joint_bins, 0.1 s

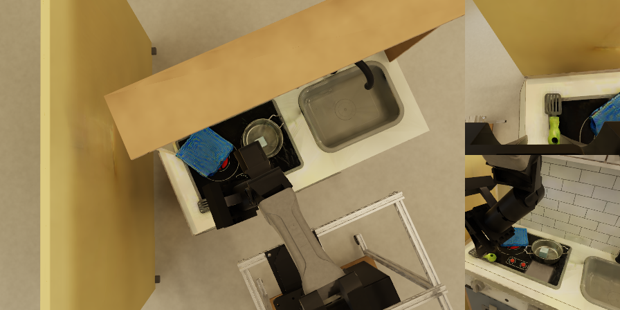R joints 3 102 64 -52 -43 -82, 294 97 53, -3 68 -73, 99 -5 -9, 45. Camera 346 70 1032, 5 -2 -100, -40 -92 0

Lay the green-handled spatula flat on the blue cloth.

128 127 127 129 128 129 159
